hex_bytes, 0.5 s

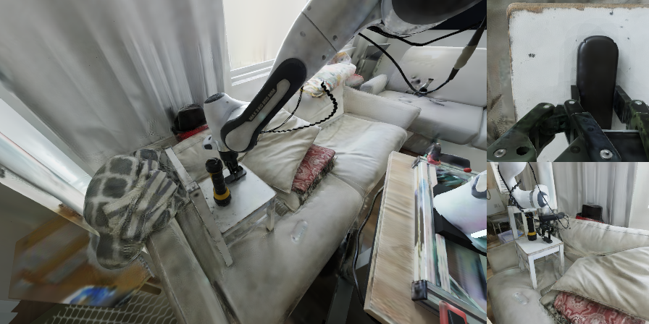R -70 515 453, 8 100 -3, 58 -7 -81, 38. Camera 827, -4 69 72, 100 6 0

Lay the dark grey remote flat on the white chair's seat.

7FD7FC83E7F280C808FFD
